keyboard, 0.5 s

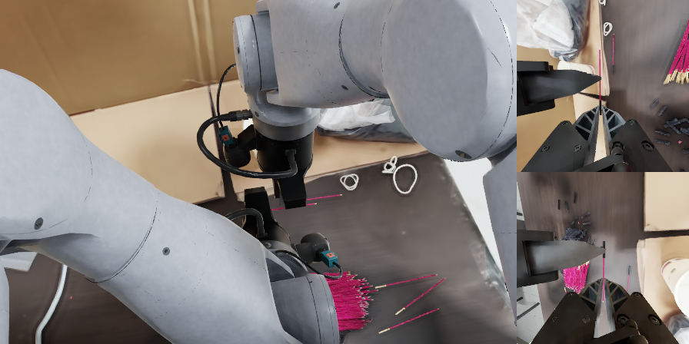R 37 747 295, 5 96 -29, -15 29 95, 1. L -11 751 277, -11 71 70, 12 71 -70, 4. Camera 845, 0 91 41, 100 0 0

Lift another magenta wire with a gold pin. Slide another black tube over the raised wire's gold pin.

R> d1 x1 L> d2 r1 z12
